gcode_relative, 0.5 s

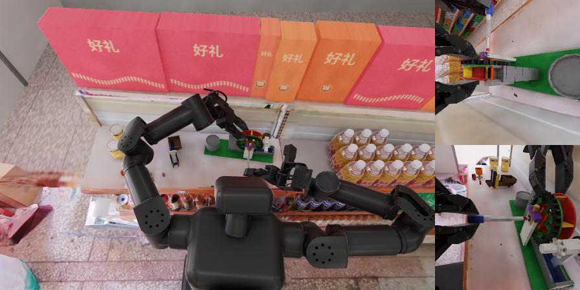R 305 -58 103, 31 66 -68, -6 -70 -71, 18. L 480 -36 154, -5 -68 -73, 100 -7 -1, 42. Camera -167 46 1088, 53 3 -85, 8 -100 1

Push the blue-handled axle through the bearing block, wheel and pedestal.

T1 G91 G1 X7.0 Y-0.8 Z-0.1 A0.0 B0.0 C0.0 S4.3
T2 G91 G1 X0.0 Y0.0 Z0.0 A0.0 B0.0 C0.0 S30.7
